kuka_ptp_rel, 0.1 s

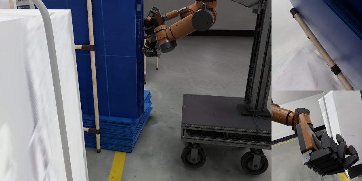R joints 116 -101 37 61 -52 -72 -14, 602 -103 961, 10 99 -14, -52 17 84, 141, tips -95 -49 166, -174 -199 126, -151 -223 122, -38 -91 43, -19 -109 36. L joints -96 -103 -103 58 -65 -58 36, 596 60 831, 100 -3 -3, -3 -99 10, 0, tips -102 88 133, -84 93 129, -43 76 100, -37 91 43, -18 109 35. Torso joints 625. Base. Camera 316 1776 1162, 17 -92 -34, -98 -18 0

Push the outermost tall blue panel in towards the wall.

R: PTP_REL {A1 0.77, A2 -0.13, A3 0.00, A4 -1.05, A5 0.33, A6 1.26, A7 0.91}
R: GRIP(140.3)
L: PTP_REL {A1 -1.76, A2 0.27, A3 -0.11, A4 -2.37, A5 -0.47, A6 0.41, A7 0.85}
